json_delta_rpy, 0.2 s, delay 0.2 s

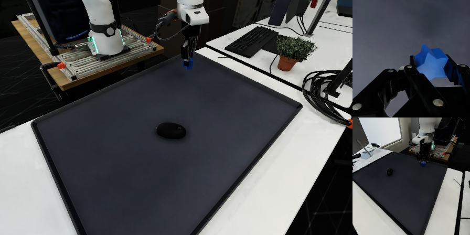R 439 149 90, 1 0 -100, -43 90 -1, 42. Camera 912 -364 469, -50 48 -72, 67 74 3

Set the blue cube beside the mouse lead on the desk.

{"arm": {"position": {"x": -7.3, "y": 26.9, "z": -0.3}, "grip": 0.02}}
